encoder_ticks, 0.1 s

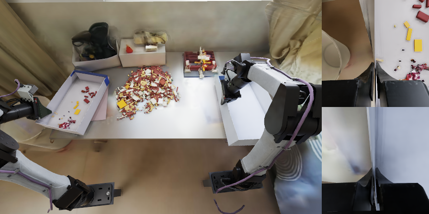R joints -9 110 81 -52 -8 -4, 355 -342 58, 17 12 -98, -6 -99 -13, 4. L joints 42 118 84 -34 42 50, 388 535 58, 65 -31 -70, -33 -94 11, 4. Camera -1 2 719, 48 -4 -88, -9 -100 -1
1947,3305,2966,1462,1957,2003,4,2527,3389,3000,1658,2524,2620,4

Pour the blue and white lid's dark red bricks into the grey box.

1942,3323,2948,1488,1974,1984,43,2533,3400,2976,1672,2506,2630,44
